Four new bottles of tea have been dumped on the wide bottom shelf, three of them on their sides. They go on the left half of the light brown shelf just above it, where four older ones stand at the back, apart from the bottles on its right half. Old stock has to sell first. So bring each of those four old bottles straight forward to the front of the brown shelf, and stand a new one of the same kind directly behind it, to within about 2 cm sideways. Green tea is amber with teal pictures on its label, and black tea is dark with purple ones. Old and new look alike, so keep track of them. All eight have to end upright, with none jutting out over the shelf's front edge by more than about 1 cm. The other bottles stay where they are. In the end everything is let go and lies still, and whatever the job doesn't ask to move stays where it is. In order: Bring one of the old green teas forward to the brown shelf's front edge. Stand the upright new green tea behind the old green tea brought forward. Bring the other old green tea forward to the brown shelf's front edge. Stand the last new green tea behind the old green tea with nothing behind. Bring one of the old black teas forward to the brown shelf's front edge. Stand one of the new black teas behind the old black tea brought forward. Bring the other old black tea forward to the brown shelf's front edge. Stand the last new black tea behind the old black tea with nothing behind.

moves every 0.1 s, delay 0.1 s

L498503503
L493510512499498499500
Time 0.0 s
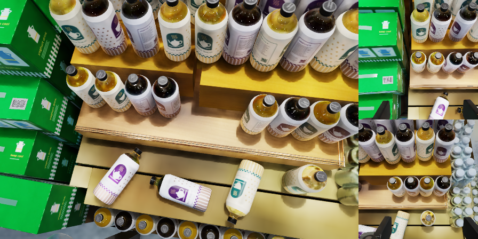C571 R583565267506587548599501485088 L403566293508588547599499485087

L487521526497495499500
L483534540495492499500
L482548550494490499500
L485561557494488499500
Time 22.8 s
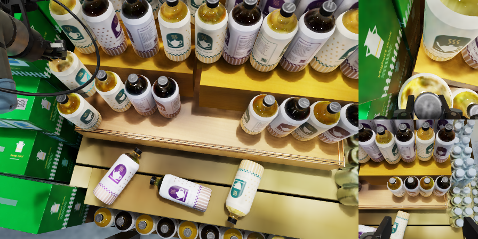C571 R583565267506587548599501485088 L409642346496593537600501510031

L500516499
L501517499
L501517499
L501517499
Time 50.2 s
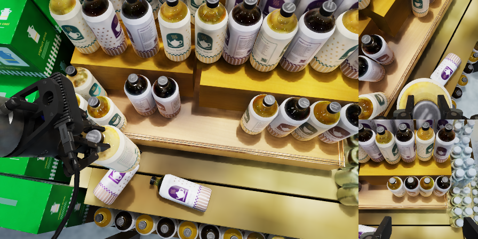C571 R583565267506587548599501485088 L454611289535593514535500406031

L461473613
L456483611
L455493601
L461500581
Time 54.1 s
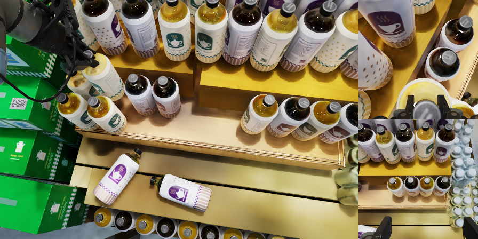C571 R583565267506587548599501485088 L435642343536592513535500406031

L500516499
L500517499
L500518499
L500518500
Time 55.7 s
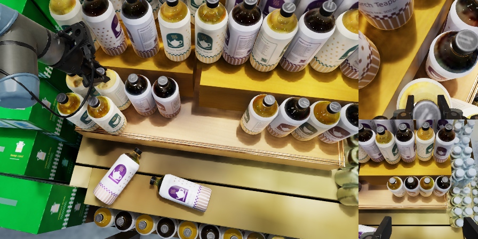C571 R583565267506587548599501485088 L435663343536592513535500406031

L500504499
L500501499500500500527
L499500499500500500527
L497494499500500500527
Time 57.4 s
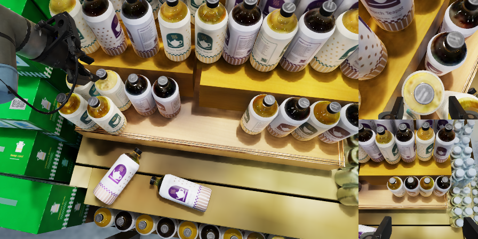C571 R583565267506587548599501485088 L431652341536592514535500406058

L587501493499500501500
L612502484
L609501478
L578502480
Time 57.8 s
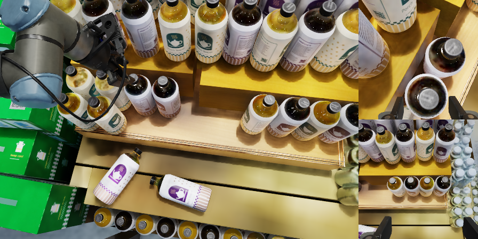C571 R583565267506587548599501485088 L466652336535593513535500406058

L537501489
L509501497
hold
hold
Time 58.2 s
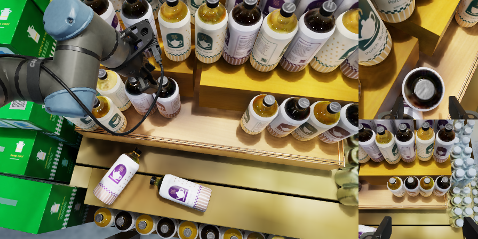C571 R583565267506587548599501485088 L476652333535593513535500406058

hold
L502506501
L504512502
L506516503
L506515502
L505514502
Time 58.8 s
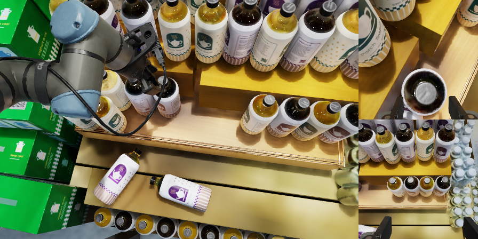C571 R583565267506587548599501485088 L477657334535593513535500406058

L505513501
L504512501
L504510501
L504509501
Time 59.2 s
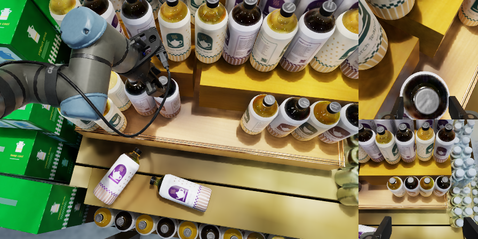C571 R583565267506587548599501485088 L479661334535593513535500406058

L503507501
L503506501500500500488
L502506501500500500488
L502505500500500500460
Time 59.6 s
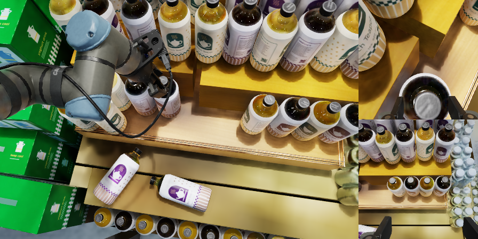C571 R583565267506587548599501485088 L480663335535593513535500406046

L501504500500500500460
L501501500500500500460
L501500499500500500469
L500495498500500500470
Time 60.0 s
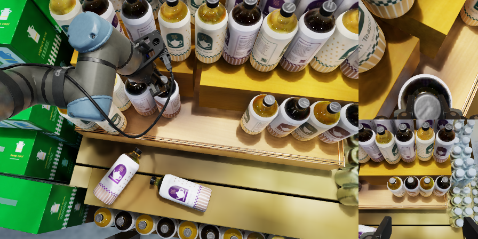C571 R583565267506587548599501485088 L480664335535593513535500406030

L500489497500500500470
L500483496
L500487497
L501493499
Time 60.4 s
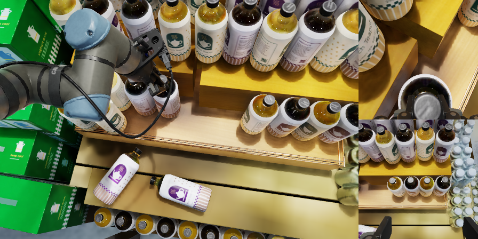C571 R583565267506587548599501485088 L480660334535593513535500406030

hold
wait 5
L499499494
L498500489
L497501484
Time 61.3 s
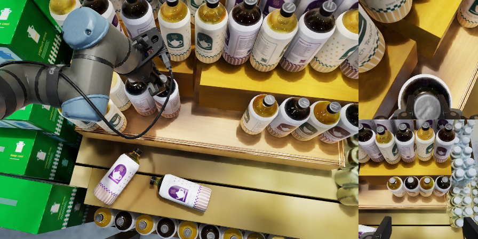C571 R583565267506587548599501485088 L480659332535593513535500406030

L498502484
L498502483
L498501487
L498501487
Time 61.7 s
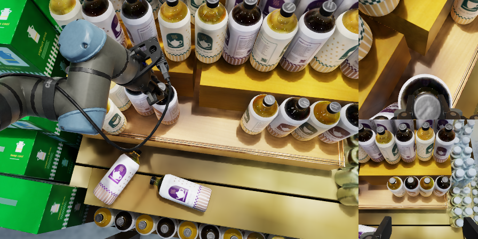C571 R583565267506587548599501485088 L479660326535593513535500406030

L498501486
L497502483
L497501484
L498502484
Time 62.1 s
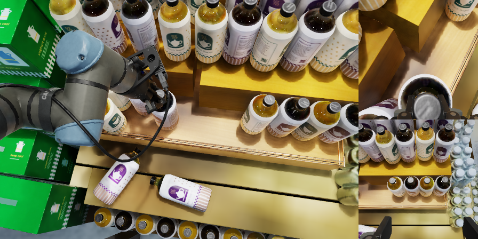C571 R583565267506587548599501485088 L478660321535593513535500406030

L498501487
L498503486
L498504486
L498506484
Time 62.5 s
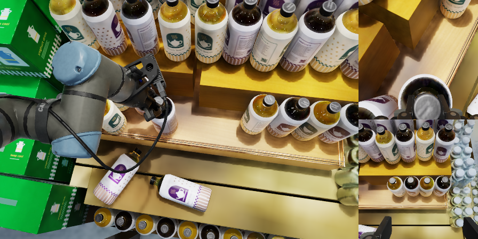C571 R583565267506587548599501485088 L477661316535593513535500406030

L498505486
L498505491
L499505496
L500504500
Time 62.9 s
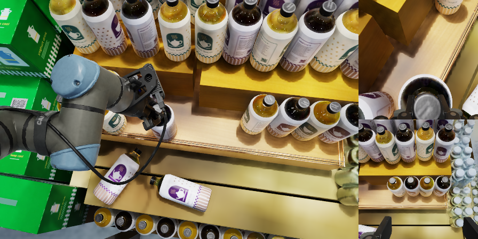C571 R583565267506587548599501485088 L477662312535593514535500406030

L500505499
L499502499500500500527
L499500499500500500527
L497494498500500500527
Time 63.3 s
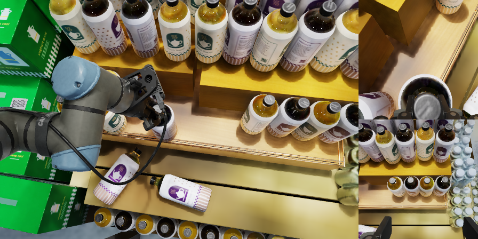C571 R583565267506587548599501485088 L476663312535593514535500406037

L495490498500500500520
L494487497499500500509
L494487496
L494486496
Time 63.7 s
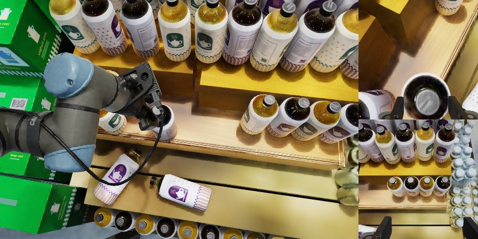C571 R583565267506587548599501485088 L475658312535593513535500406058

L493486497
L493486497
L494487497
L496492498
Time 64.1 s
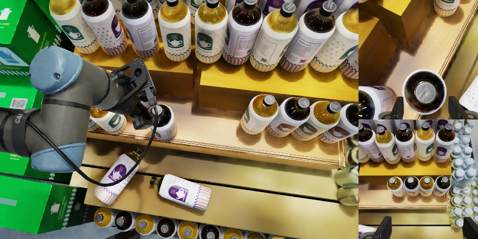C571 R583565267506587548599501485088 L473653311535593513535500406058

L498498499
hold
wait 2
L497507499
L491521497500498501500
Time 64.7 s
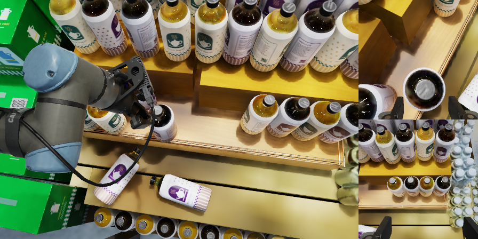C571 R583565267506587548599501485088 L472652311535593513535500406058

L481540494500496501500
L473555487500494502500
L469561481500493502500
L469558475500493503500
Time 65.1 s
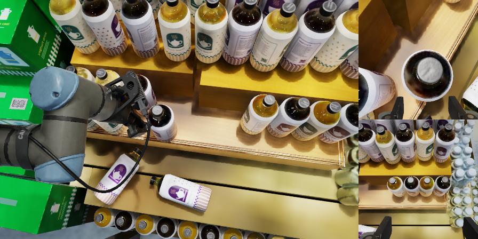C571 R583565267506587548599501485088 L464669307532593516541501409058

L471550473500493502500
L477537475500494502500
L486523481500496501500
L494510491
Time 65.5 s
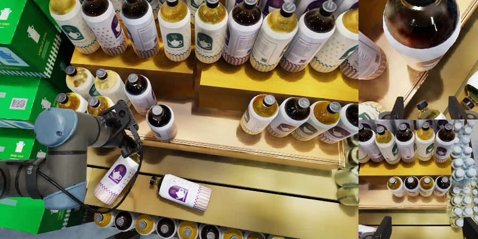C571 R583565267506587548599501485088 L455684298529594519548503412058

L498503497
hold
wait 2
L499505499500498501500
L496517500500494503500
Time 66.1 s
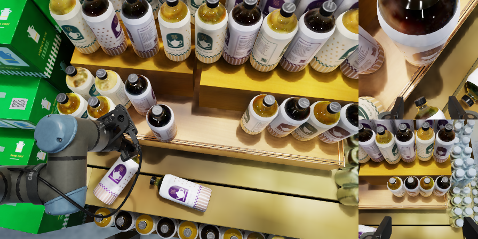C571 R583565267506587548599501485088 L454685298528594519549503413058

L493533500499488505500
L489546498499483506500
L487551495500479507500
L486551491502478507500
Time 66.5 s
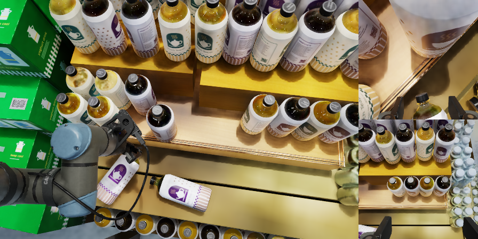C571 R583565267506587548599501485088 L451699298518596523564507424058

L487546487502479507500
L489537487502483505500
L493523490502489503500
L497510496501495501500
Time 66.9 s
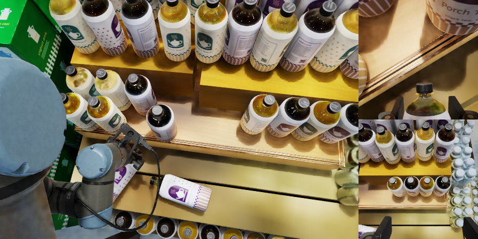C571 R583565267506587548599501485088 L447713293505596528579513440058

L499502499
hold
hold
hold
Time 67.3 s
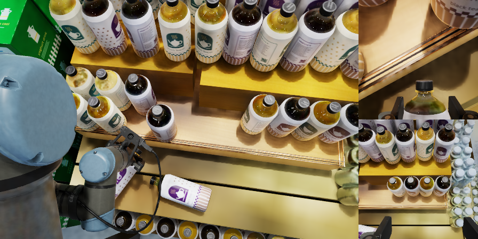C571 R583565267506587548599501485088 L446714293505596528580513441058

L501505502501501500488
L501511504501501500488
L501516505500501500488
L501516504
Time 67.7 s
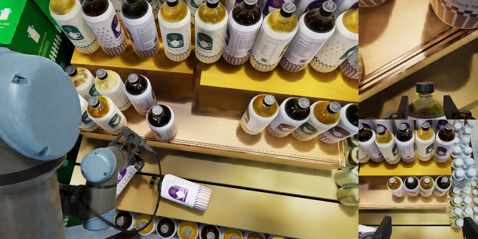C571 R583565267506587548599501485088 L447717294505596529579514440045

L501516504
L501517503
L501512503
L501512502
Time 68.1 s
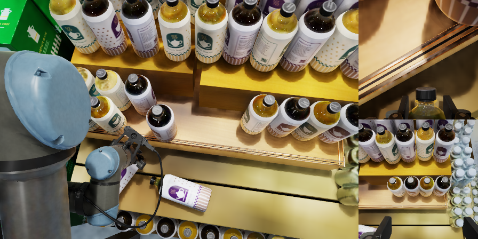C571 R583565267506587548599501485088 L447723295505596528579514440045

L501512503
L501516503
L501516504
L501517504
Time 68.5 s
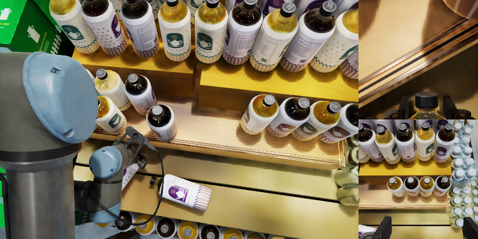C571 R583565267506587548599501485088 L447727297505596528579514440045

L501517504
L501512502
L501507501
L500504501
